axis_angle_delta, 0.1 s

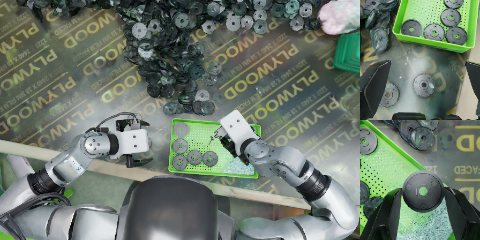R 213 -116 93, 37 32 -87, 66 -75 0, 42. L 163 90 102, 14 -67 -73, -98 -21 0, 81. Camera 147 18 878, 10 0 -99, 11 -99 2

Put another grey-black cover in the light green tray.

right position: -0.7 1.4 -0.7; rotation: 0.05 0.10 0.99 1.5; gripper: 2.8
left position: 0.6 1.7 0.2; rotation: -0.16 -0.22 0.96 2.5; gripper: 8.2
